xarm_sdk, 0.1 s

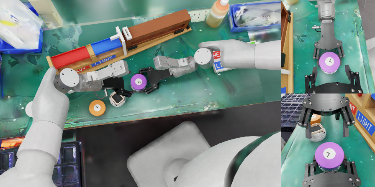R 411 -14 14, 27 87 -40, 95 -30 0, 61. L 421 28 70, -23 -73 -65, -96 29 0, 70. Camera 192 124 948, 19 -12 -97, -53 -85 0
right.set_servo_cartesian([410.7, -14.0, 14.1, -179.8, -66.1, 72.6])
right.set_gripper_position(734)
left.set_servo_cartesian([421.4, 28.3, 70.0, 179.6, -49.6, -106.9])
left.set_gripper_position(843)

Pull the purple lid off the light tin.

right.set_servo_cartesian([409.9, -13.3, 13.8, -179.4, -66.2, 72.4])
right.set_gripper_position(605)
left.set_servo_cartesian([421.1, 24.7, 66.7, 179.8, -49.5, -107.0])
left.set_gripper_position(850)
